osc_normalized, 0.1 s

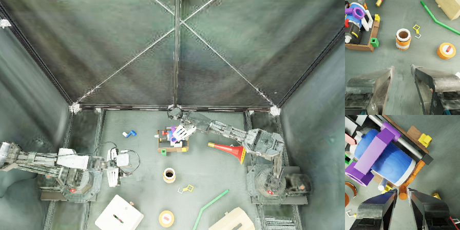R 210 -59 134, 1 1 -100, 67 -74 0, 15. L 15 189 228, 9 -64 -76, -99 -16 2, 25. Camera -229 12 1245, 45 0 -89, 2 -100 1

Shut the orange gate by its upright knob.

[0.000, 0.003, 0.001, -0.004, 0.002, -0.040, 0.43, 0.000, 0.000, 0.000, 0.000, 0.000, 0.000, 0.02]
